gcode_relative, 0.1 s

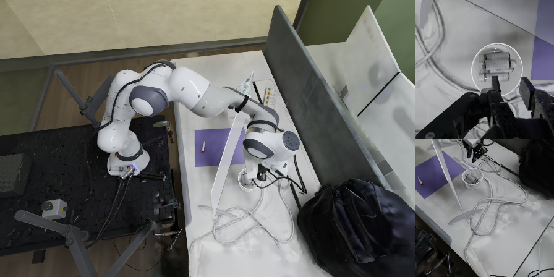R 571 -237 232, -15 15 -98, 8 99 14, 31. Camera 290 -609 1185, 9 52 -85, 98 -17 0

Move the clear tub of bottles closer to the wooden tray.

G91 G1 X-0.6 Y-1.9 Z-8.0 A0.2 B0.0 C-0.6 S30.0
